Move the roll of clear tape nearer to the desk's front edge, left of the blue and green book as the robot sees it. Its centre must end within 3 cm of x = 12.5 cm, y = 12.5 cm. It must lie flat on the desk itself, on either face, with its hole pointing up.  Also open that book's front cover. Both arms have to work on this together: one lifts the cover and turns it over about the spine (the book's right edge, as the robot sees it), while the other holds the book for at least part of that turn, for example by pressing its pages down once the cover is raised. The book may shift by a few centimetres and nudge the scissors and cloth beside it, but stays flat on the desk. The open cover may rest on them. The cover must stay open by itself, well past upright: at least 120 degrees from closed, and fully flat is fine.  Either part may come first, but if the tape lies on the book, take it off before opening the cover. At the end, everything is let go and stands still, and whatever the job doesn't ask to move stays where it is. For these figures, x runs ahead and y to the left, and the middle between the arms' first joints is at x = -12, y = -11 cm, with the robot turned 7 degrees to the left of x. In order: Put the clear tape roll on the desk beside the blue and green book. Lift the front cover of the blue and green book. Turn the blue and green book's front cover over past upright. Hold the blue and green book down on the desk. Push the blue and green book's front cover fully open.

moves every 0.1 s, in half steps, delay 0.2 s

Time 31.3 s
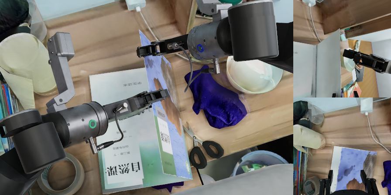C571 R500669334453583528588540526049e607634294 L504667309570558541560421509039e412645217

R501510504 L445492491504496509500
R501498504 L418520491501494516460e476474458
L407546493499496522460e480476457
L421586496494500527475
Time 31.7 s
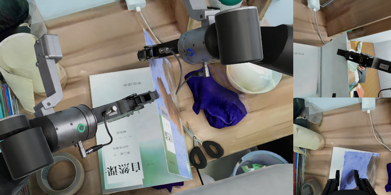C571 R499672334453584528588540526031e606633295 L494668307565562544565425509025e409642214

Re509482508 L436612501490502531495
Re509478508 L459626500489502522500
R504498503 L473624503492502517500
L491622496492500509500
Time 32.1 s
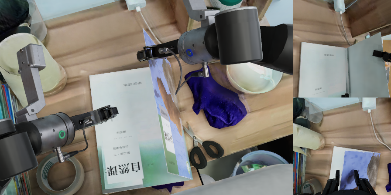C571 R499672334453584527588541526031e606632296 L480688308552575541579439511000e409642210

L507614495
L509594494
L507574495e526526495
Re505484505 L504546499e521520496
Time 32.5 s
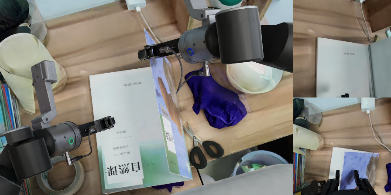C571 R499672334453584528588540526031e607630296 L479710308549578539581443512000e413646210

Re505484507 L505530497
L500514500
L500506500
L498506498
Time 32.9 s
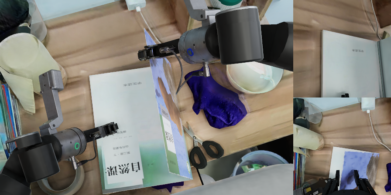C571 R499672334453584528588540526031e607629297 L480716308549578539581443512000e416649210

L498506498
L498506498
L498506498
L498506498
L498506498
L498506498
L498506498
L498506498
L498506498
L498506498
R524494501 L498506498
R551488502 L498506498
R576488510 L498506498
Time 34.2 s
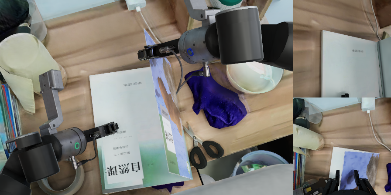C571 R500672334452584527587541526031e610627295 L480716308550578539581442512000e416649210

R586490510 L498506498
R594498511 L498506498
R598506512 L498506498
R604520509498502498517 L498506498
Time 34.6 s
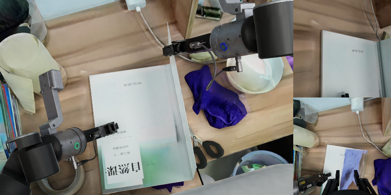C571 R515669335452583527587542527031e622619288 L480716308550578539581442512000e416649210

R609528508500502498517 L498506498
R607542508499502496517 L498506498
R600554509499502496508 L498506498
R588562510499502496505 L498506498
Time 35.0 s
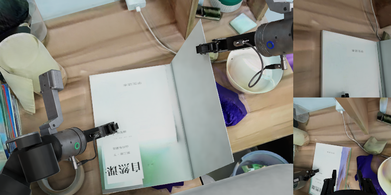C571 R534673337451583528586542528049e633607276 L480716308550578539581442512000e416649210

R578566506 L498506498
R560562504 L498506498
R552558505 L498506498
R536544503 L498500498
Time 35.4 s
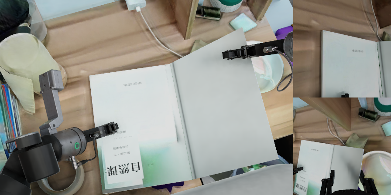C571 R549684339452583528587541528053e637600270 L480716308550578539581442512000e416649210

R528534502 L498492498
R514518501 L498492498
R508508500 L500494502
L502496502
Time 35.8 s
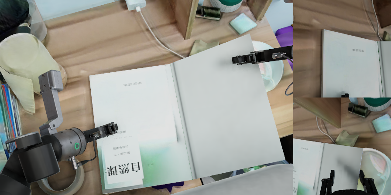C571 R554691339453584528587541527053e637600270 L480715307549578538581443513000e416649210

L502496502
L502496502
L502496502
L502496502
L502496502
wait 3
R516494501500500500508 L496476501
R532486503500500500508 L490452500
R537454498500500500505 L482434500502500500540
R529424488 L480428500502500500540
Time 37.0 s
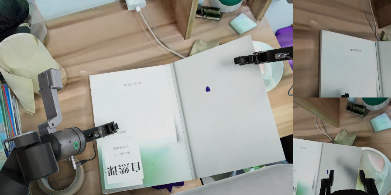C571 R557690339452584527587541527060e637596268 L480710307550578538581442513000e414648209

R517422489 L484440501502500502540
R512436490 L485454501502500502520
R505466495 L492476500502502500507
R500486500 L493494503
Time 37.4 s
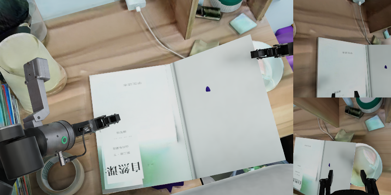C571 R561677337452584527587541526060e639588263 L477698307550578538581442513048e411644209

R496498497
R496498497
R496498499
R496498499
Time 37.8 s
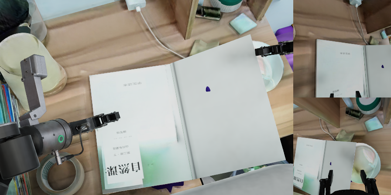C571 R562675337453584528587541527060e639586261 L477697307550578538581442512049e410643209

R496498499
hold
hold
hold
